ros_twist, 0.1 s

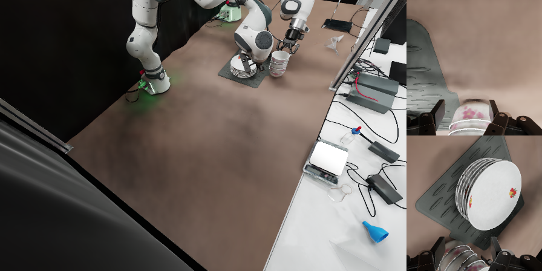R 541 -204 168, -23 61 -76, -66 47 58, 64. L 621 79 60, 0 -59 -80, 100 0 0, 64. Camera 850 -1139 860, -36 42 -83, 83 55 -8

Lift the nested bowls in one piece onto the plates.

right_twist: {linear: {x: 0.102, y: 0.047, z: -0.028}, angular: {x: 0.11, y: -0.52, z: 0.43}}
right_gripper: {position: 0.065}
left_twist: {linear: {x: 0.004, y: -0.002, z: -0.004}, angular: {x: 0.00, y: 0.00, z: 0.00}}
left_gripper: {position: 0.065}
